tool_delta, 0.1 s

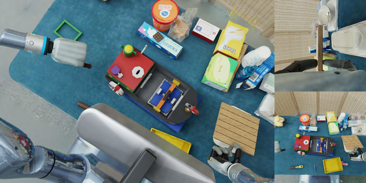R 344 879 -40, 64 38 67, -23 92 -31, 10, tips -12 105 109, -27 119 132, -31 81 85, -49 78 81, -63 79 64. L -211 844 251, -5 98 -17, 96 0 -28, 35, tips 18 96 121, 36 127 135, 29 80 71, 47 78 67, 63 84 55. Camera 1083, 0 99 17, 100 0 0

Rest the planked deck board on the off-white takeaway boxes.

R513532512512503502490t500500500 L500500500500500500507i500500500
